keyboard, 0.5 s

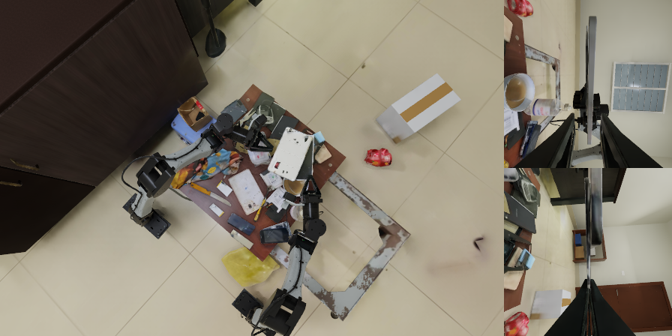R 206 1038 122, 1 1 100, 1 -100 1, 3. L 61 1037 236, 91 0 -41, 1 -100 1, 32. Camera 1282, 0 99 15, 100 0 0

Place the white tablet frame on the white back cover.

R> x3 L> d21 r3 s8 x5
